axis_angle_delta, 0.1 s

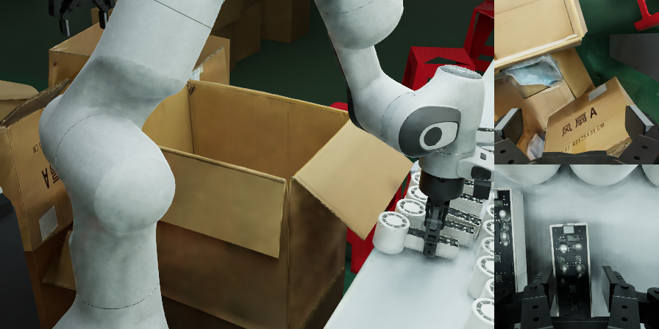R 560 -465 33, 0 -1 -100, -90 -43 1, 38. L 325 302 318, -1 1 -100, -100 0 1, 85. Camera -314 -893 688, 60 64 -48, 73 -69 0

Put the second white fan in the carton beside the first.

right position: 0.1 0.0 0.1; rotation: 0.47 -0.88 -0.09 0.3; gripper: 0.0
